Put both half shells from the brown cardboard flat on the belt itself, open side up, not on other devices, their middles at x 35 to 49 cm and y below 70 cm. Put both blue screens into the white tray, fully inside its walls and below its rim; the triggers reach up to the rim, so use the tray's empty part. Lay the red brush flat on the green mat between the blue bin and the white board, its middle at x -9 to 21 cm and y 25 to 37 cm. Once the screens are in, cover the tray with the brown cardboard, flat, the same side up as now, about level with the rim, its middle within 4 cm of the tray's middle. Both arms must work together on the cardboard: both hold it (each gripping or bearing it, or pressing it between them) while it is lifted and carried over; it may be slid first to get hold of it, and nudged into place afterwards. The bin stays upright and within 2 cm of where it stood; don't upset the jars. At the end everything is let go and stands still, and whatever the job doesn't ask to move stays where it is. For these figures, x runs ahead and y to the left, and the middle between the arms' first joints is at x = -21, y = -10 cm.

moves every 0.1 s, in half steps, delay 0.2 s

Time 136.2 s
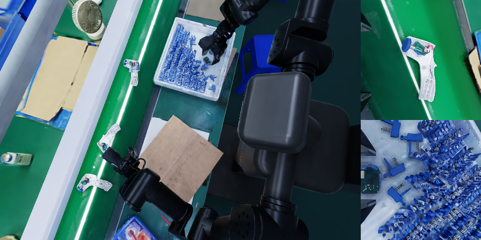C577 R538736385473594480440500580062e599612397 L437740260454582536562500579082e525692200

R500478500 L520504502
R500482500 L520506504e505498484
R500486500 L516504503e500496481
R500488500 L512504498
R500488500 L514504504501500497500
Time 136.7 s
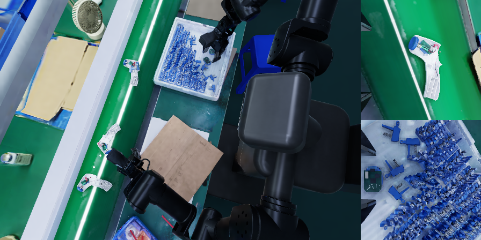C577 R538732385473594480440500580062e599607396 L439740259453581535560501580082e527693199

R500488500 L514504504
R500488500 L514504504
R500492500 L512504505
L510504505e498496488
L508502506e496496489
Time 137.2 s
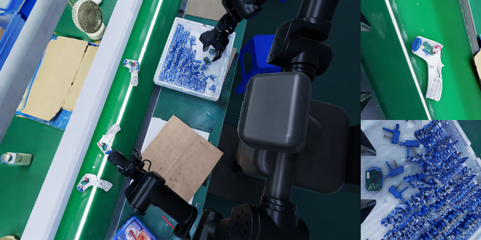C577 R538729385473594480440500580062e600605395 L441741259454581535560500580082e528692197

L505502503
L506502504
L503502503
hold
hold
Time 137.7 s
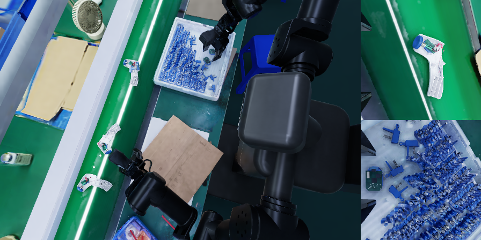C577 R538729385472594480440500580062e600605395 L442741259454582535560500580082e528692196

hold
hold
R504500492496504499500 L500516500
R508498487492506501500 L501534502
R514498479488508502500 L506542500
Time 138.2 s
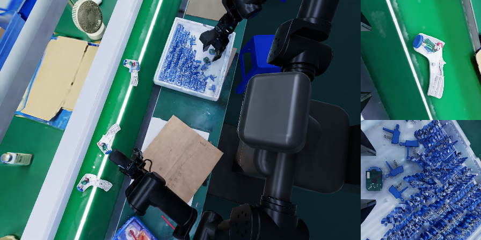C577 R539729384472593478442502581062e600604395 L441742260453581535560500580082e528692196

R521496474484512501500 L508540499
R525496469480514502496 L506534498
R525496469480514502500 L506530498
R529498467479514501495 L517520488
R527498466479514501500 L527510479
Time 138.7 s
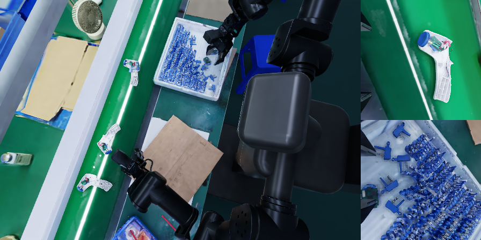C577 R543727376466588466451514586058e601603394 L442750259454581535560500580082e531693195

R527498466479516501500 L533504466500490500500
R528496463479516501500 L540508455499480498500
R531496465479514501495 L544508454501476497500
R531498465479514501495 L546510453501476497500
R529500465479516501495 L550510452501476497500e564508490
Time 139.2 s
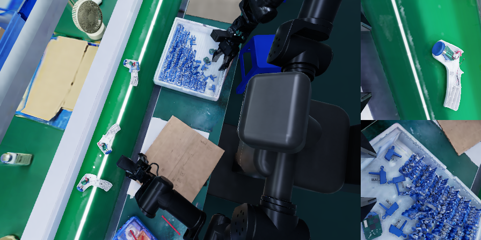C577 R548726367460580456461529587055e603603394 L447750251449581530551501586082e539695193

R530500463477516501500 L554512453499476496500e564504490
R529498461477514501500 L556514452498476494500
R530500463479514501500 L557512456501476496500
R528500463479516501500 L562514457501476496500
R530500463477516501500 L564514458498476494500
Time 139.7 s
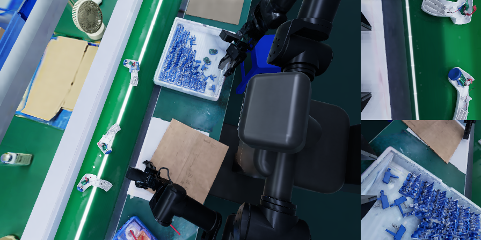C577 R555724358451569447473546584051e604606395 L458749240443580518530500596083e557696193

R530502463477514501494 L565514462498478494500e568490495
R528506463479514501494 L566514464499478496500e565486487
R526506462479514501493 L560514466499480496500
R526508462477516501500 L558514471500480494500
R526510462477516501500 L540496481508490491500
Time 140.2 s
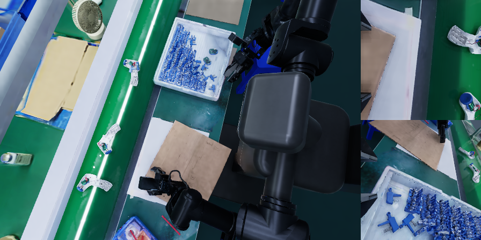C577 R559724350442557442481560578044e605612395 L469749233440580507512500599083e570695193

R525512460477514499500 L524478490516500491500e505488463
R523512461477514501500 L529472478525504492500e512474435
R521514462479514501500 L541472457525506494500
R522518459477514501500 L560480451527506491500
R519518460477514501500 L562482452527506491500
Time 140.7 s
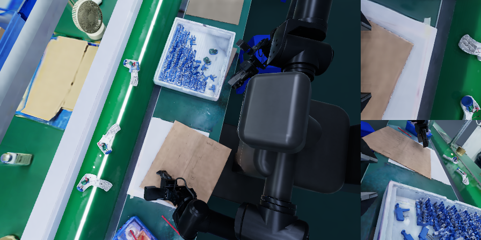C577 R564726340432543441491575565042e606625396 L479744229447581524511478597083e579688184

R519520460477514501500 L562484450526504489500e550440435
R517520461477514501500 L562484452526504489500e547434436
R516524459477514501500 L564486450526506489500
R515524457477514501500 L568488450526506489500
R514524458477514501500 L565488449526504489500
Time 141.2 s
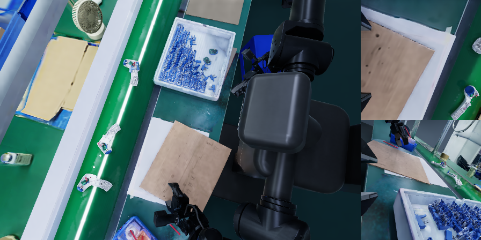C577 R567730333424531443496585552042e608639393 L493738221455575547514454587083e589677172

R514526460477514501500 L566488451528504489500
R512526460477514501500 L564490452528506489500
R512526458478514503500 L567490453526506489500
R508524460478514503500 L567494455526506489500
R510526459477514501500 L568498457527506487500
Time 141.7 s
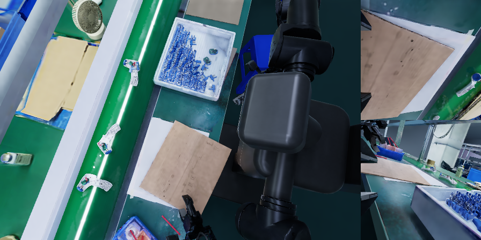C577 R570736324416518449500594534042e610655387 L508734212464562569515430570083e597663164

R508524461478514503500 L569502459527506487500
R508524461478516503500 L569504459528506489500
R508526461480516502500 L572510462528506489488
R510524459480514502500 L571512466530506488488
R506522460478514503500 L572516470530506488482
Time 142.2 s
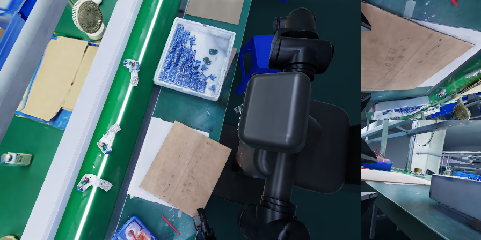C577 R572741315409507458501599515042e613667377 L524733202473543586512413547080e598654159

R505520463477514501500 L570520471527506487489
R500518462485510501500 L570520471527506487485
R498516461492506501500e518524458 L567520472530506490490
R494514456496504501500e517522461 L567522474530506490485
R494514456 L563522475528506489489
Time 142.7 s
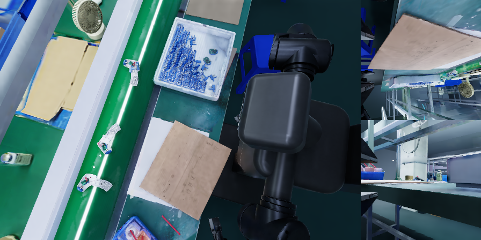C577 R572746305406500466500600500042e617677366 L543736194482517597506402518055e593655156

R494506470 L537514486516504493493
R493504473 L526520489513502496492
R494506468 L526524489516504497493
R493504466 L523526493511502494495
R494504475 L506526498e470520497
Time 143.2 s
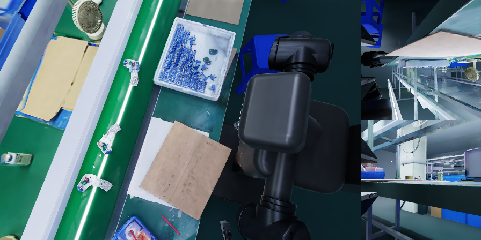C577 R571748298405500467500600500042e618680361 L553740191486502599501400502041e587661156

R494504481 L499524498e469516495
R495504485 L502524499
R498502486 L501518502
R498502488 L499514503
R499502490 L499512503
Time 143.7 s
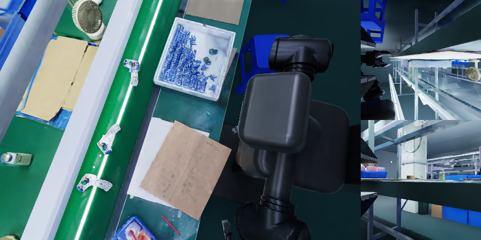C577 R569748293405500467500600500042e618682358 L554746190486501599500400501040e582666157

R498502492 L499510503e480506496
R497502490 L499510503e479504494
R497502490 L504512499
R499502492 L500508500
R501502496
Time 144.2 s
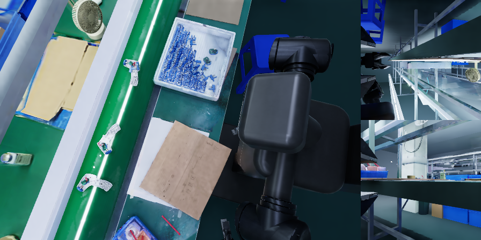C577 R569749291405500467500600500042e617683356 L553749190486501599500400501040e579667157

hold
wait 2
L504476501493500504500
L506452500486500509500
L492436502477502512500
L476436510471502514500
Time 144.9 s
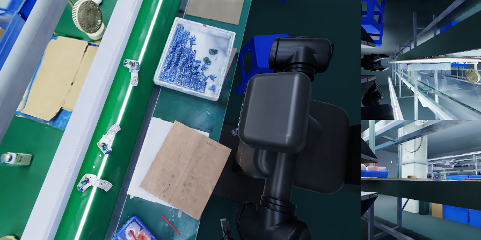C577 R569749291405500467500600500042e617683356 L553745191485505599503400506040e581662155

L455448517475502512500
L448466521477502512500
L438474524479502513500
L437476525478500511500
L437478527478500511500
